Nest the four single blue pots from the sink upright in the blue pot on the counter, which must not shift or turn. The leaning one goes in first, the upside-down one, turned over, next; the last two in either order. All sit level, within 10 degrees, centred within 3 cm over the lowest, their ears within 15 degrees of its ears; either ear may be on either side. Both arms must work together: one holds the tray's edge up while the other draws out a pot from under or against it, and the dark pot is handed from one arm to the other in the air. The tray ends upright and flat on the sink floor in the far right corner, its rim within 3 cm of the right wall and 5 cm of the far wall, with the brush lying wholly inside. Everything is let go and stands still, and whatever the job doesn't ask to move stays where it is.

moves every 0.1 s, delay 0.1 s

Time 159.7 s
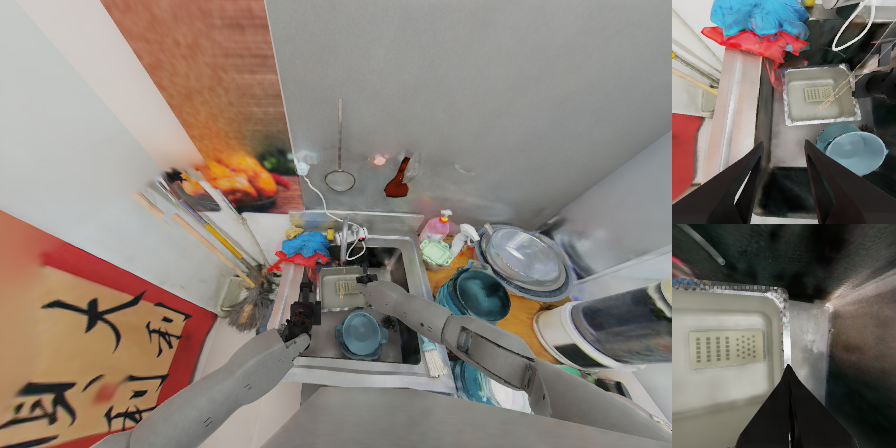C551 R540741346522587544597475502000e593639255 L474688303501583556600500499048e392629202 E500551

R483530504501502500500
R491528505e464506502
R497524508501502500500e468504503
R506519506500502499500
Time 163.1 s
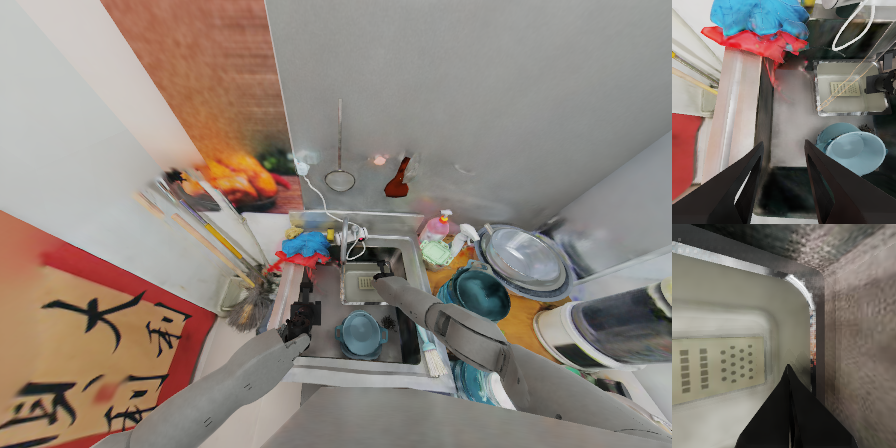C551 R572758356538584539591458500000e583638263 L474688303501583556600500499048e392629202 E500551

R504500501
hold
Re498504496
R498501500e497504496
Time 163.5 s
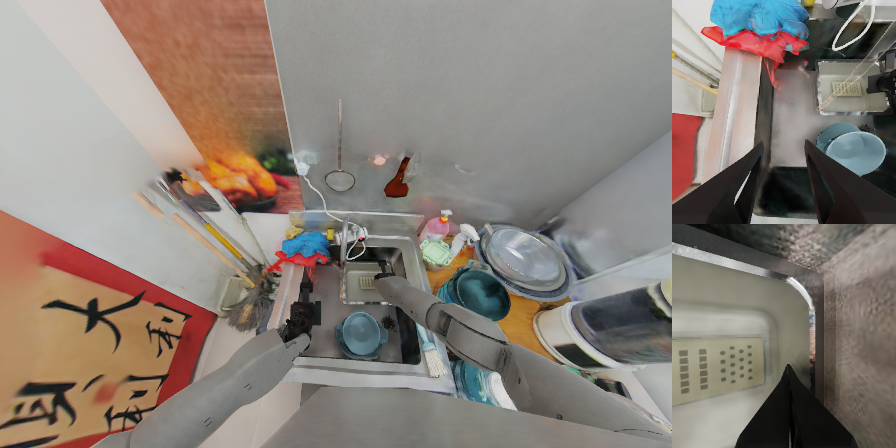C551 R574758356539583539590457500000e583638263 L474688303501583556600500499048e392629202 E500551

R497502499
R496503498
R497502500
R498502500
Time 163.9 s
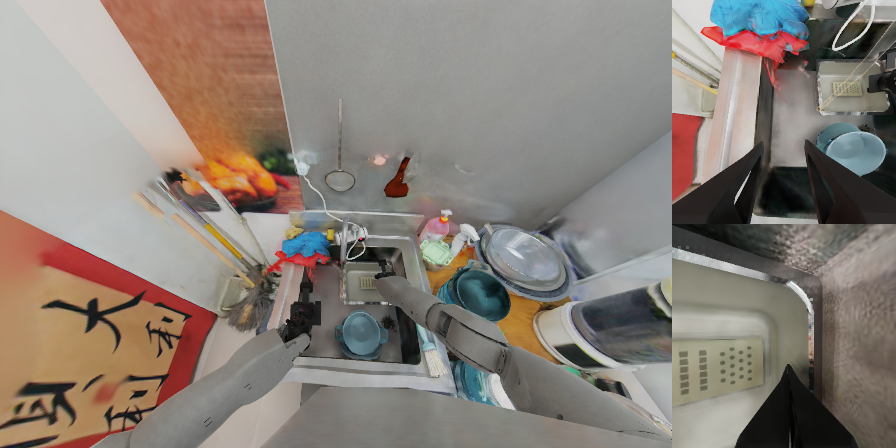C551 R574758356540583539590457500000e583638262 L474688303501583556600500499048e392629202 E500551

R499502499
hold
hold
R497496498
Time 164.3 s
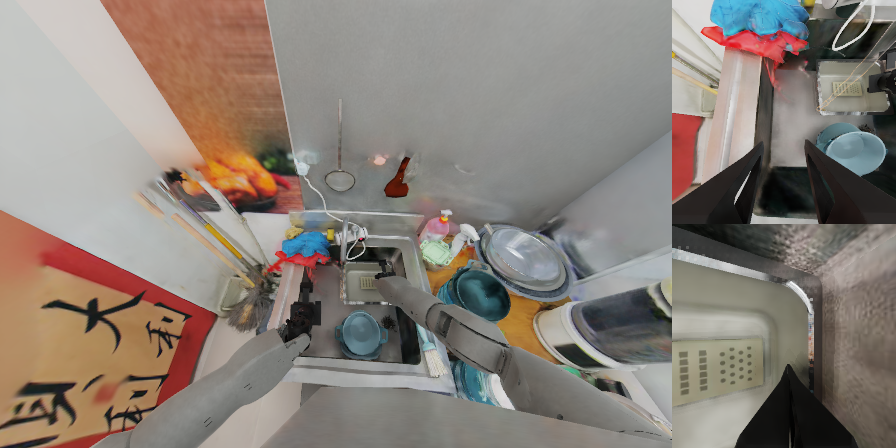C551 R574758356540583539590457499000e583638262 L474688303501583556600500499048e392629202 E500551

R494490496
R491485494
R493483494
R492480491
